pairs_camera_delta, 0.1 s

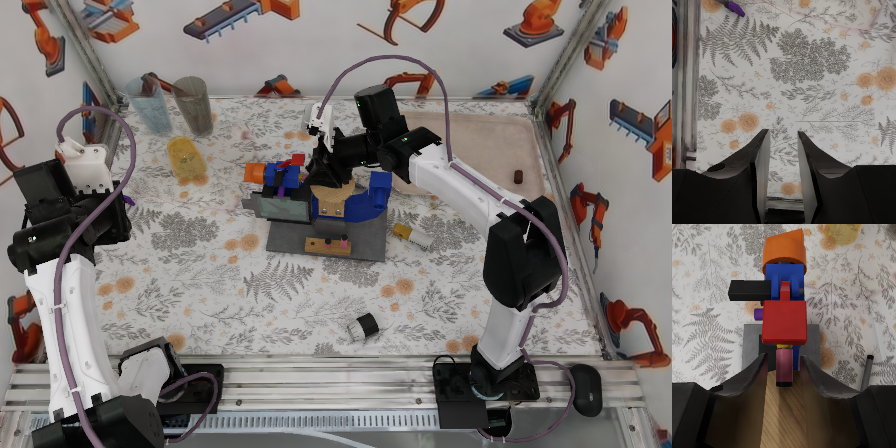R -51 -99 900, -90 12 42, 10 -87 47, 25. L -385 -2 821, -8 -27 96, 99 -8 7, 22. Camera 954, 2 -49 -87

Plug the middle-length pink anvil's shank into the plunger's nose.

R: position x=+6 y=+5 z=+7 rotation rx=-1.2 ry=+1.5 rz=-0.2 grip=-1 | L: position x=+0 y=+0 z=+0 rotation rx=+0.1 ry=+0.0 rz=+0.0 grip=-1
